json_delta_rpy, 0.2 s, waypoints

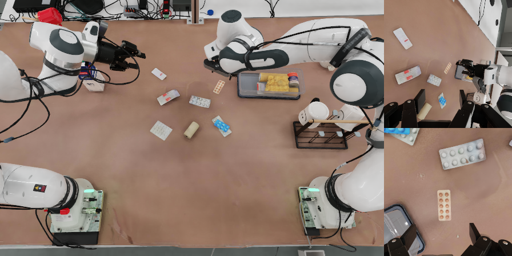R 553 -113 86, 0 0 -100, 47 88 0, 89. L 485 236 289, 20 -74 -64, 18 -61 77, 62. Camera -85 18 1038, 36 1 -93, 0 -100 -2

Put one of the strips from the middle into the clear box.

{"right": {"position": {"x": -2.7, "y": -1.0, "z": -0.5}, "rotation": {"roll": 0.2, "pitch": 0.1, "yaw": -1.0}}, "left": {"position": {"x": 0.0, "y": 0.3, "z": 0.4}, "rotation": {"roll": 0.2, "pitch": -0.1, "yaw": 0.2}}}
